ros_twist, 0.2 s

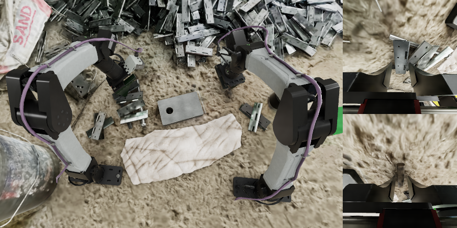R 397 -187 16, 16 6 -98, 39 -92 0, 36. L 350 255 30, -3 -31 -95, -80 -56 21, 51. Camera 57 -3 716, 28 6 -96, 8 -100 -4

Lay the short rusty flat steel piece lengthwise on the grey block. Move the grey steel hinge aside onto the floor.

right_twist: {linear: {x: 0.009, y: 0.004, z: 0.005}, angular: {x: 0.00, y: 0.00, z: 0.01}}
right_gripper: {position: 0.000}
left_twist: {linear: {x: -0.001, y: -0.001, z: 0.000}, angular: {x: 0.00, y: 0.00, z: 0.01}}
left_gripper: {position: 0.011}
